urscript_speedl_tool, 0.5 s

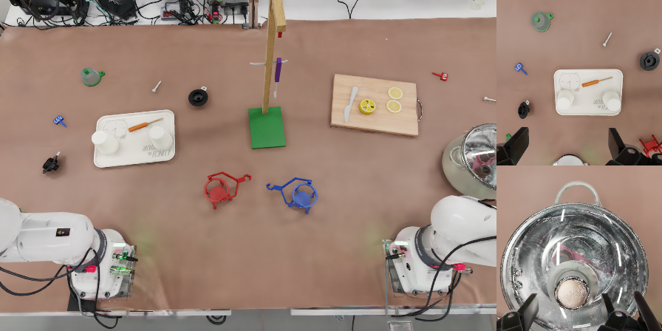R 823 836 376, 0 100 1, 1 1 -100, 70. L -490 565 615, -4 99 -10, 99 5 9, 84. Camera 1045, -1 93 36, 100 1 0

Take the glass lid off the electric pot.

speedl(in_tool([-0.001, -0.001, 0.030, 0.00, 0.00, 0.00]), a=5) # right
rq_move(43) # right
speedl(in_tool([0.000, 0.000, 0.000, 0.00, 0.00, 0.00]), a=5) # left
rq_move(0) # left
